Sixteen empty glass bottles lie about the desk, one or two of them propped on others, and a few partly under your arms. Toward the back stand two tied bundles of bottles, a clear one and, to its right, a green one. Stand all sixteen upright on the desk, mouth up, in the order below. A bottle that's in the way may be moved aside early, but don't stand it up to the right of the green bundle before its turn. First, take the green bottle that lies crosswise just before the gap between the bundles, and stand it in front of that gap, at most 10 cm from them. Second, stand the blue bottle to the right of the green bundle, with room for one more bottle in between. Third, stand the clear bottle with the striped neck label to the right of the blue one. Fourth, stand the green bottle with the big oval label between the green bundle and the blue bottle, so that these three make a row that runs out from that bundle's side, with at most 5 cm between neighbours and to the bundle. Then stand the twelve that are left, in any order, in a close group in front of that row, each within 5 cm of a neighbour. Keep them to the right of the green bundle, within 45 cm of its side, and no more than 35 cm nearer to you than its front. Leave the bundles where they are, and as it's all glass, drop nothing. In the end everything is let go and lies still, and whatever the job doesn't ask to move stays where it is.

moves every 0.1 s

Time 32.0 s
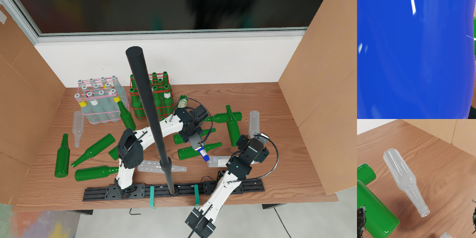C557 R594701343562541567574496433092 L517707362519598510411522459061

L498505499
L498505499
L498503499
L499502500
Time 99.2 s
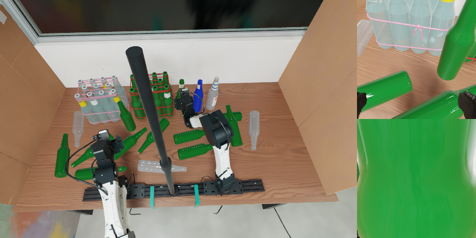C557 R506718434485523596599496517066 L409700349472537589595500530090

R504529500497501501490
R503527499497501501490
R503527498496501501490
R503528497496501501490
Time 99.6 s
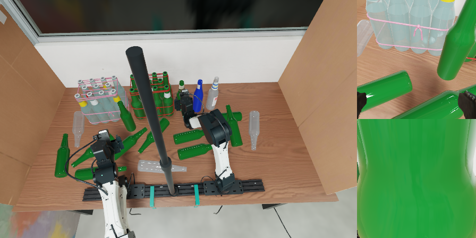C557 R506721435485522596599496516066 L409700349472537589595500530090

R503529497496501501490
R503528496496501500490
R503526496495501500490
R504523496496501500490
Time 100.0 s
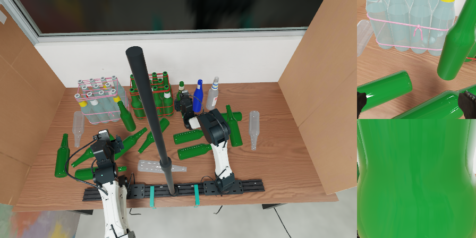C557 R506723435485522596599497516066 L409700349472537589595500530090

R504522496496501500490
R504522495496501500490
R504522495496501500490
R504520495496500500490
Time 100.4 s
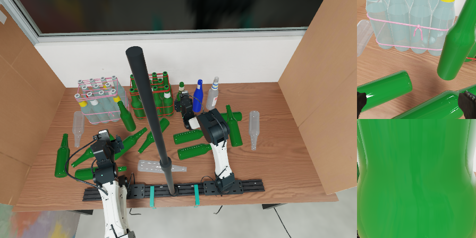C557 R506724435485523596599497516066 L409700349472537589595500530090

R503515495496500500490
R503511496
R502507497
R502507497
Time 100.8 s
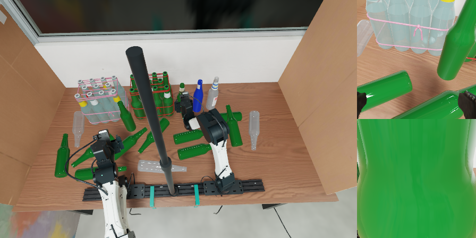C557 R506726434486524596599498515066 L409700349472537589595500530090

R502507497
R501507497
R501507497
R501507497
R501506497
R501506498
R500506498
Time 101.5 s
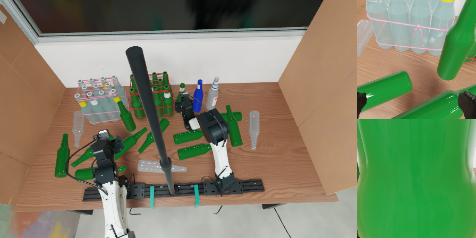C557 R506726434485524596599499516066 L409700349472537589595500530090

R500506498
R500505498
R501505498
R501505498
R500505498
R500505499
R500504499
R500503499
R500503499
R500503499
R500503499
R500503499
R500503499
R500503499
R500503499
R500503499
R500503499
R500503499500500499518
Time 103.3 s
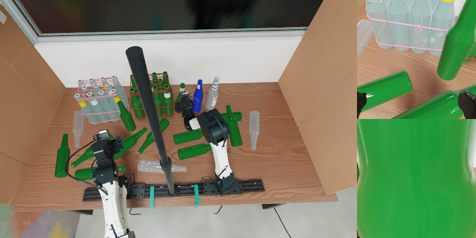C557 R506726434485524596599498516066 L409700349472537589595500530090

R500503500500500499518
R500502500500500500515
R496482508506500503500
R496476510507500503500
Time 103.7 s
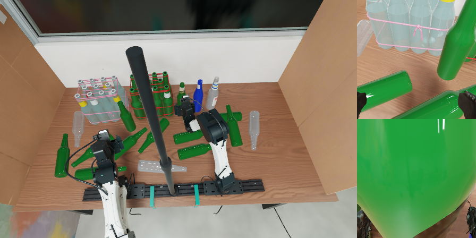C557 R508733431486530594599496516082 L409700349472537589595500530090

R496479509506500503500
R494468505507500503500
R493458501508500504500
R495454489507499504500
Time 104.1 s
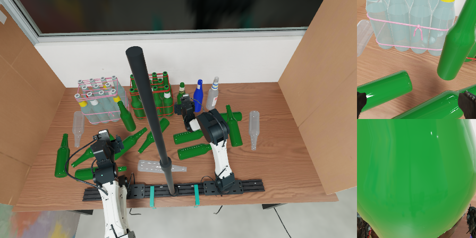C557 R507728432486526595599497516082 L409700349472537589595500530090

R496452478506499503500
R498460466503499502500
R501471461
R511477464497501500510
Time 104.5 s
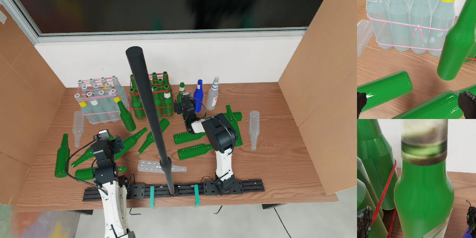C557 R507716425483522596598498517082 L409700349472537589595500530090

R519478467496502500510
R528480472492503500505
R533483475489503500500
R535481481488503501500
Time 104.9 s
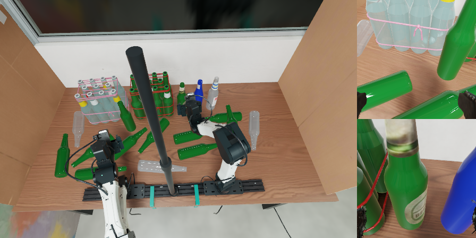C557 R516711414488535593599495515092 L409700349472537589595500530090

R534478485488502502500
R532480487487500502500
R531476491487500503500
R532476492487499503500
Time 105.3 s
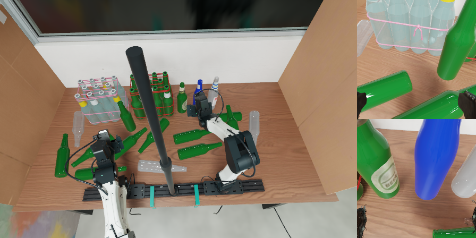C557 R529711408493555584599494512092 L409700349472537589595500530090

R532478492486499502500
R531485492485498501500
R529490493484497501500
R529494493484497501500
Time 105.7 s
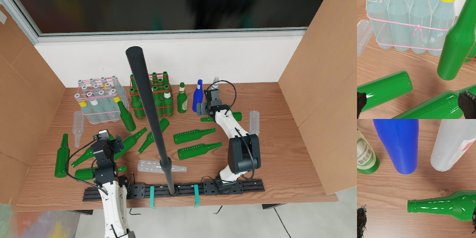C557 R544708402497575566599495510092 L409700349472537589595500530090

R529499494483497500500
R531501492482497500500
R532499492482497500500
R534495492483498500500
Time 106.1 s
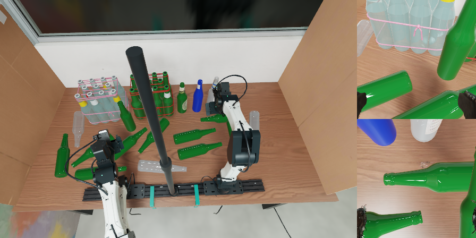C557 R555709397499588548599495510092 L409700349472537589595500530090

R534495492483497500500
R534497491483497500500
R535499490483497500500
R532501489483497500500
